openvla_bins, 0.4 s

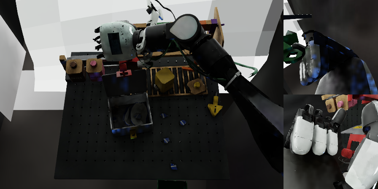R -42 -134 762, 2 41 91, 100 -4 -1, 31, tips 51 108 75, 54 52 79, 28 80 14, 41 79 -2, 54 79 -14. L 90 378 842, 6 -91 41, 100 5 -5, 18, tips 39 -95 72, 39 -51 74, 23 -73 15, 37 -72 0, 53 -72 -12. Camera 851, -2 -43 -90

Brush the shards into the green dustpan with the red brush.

128 128 128 128 128 128 98 128 128 128 128 128 128 128 128 128 128 128 128 128 128 128 129 120 133 128 128 128 0 128 128 128 128 128 128 128 128 128 128 128 128 128 128 128
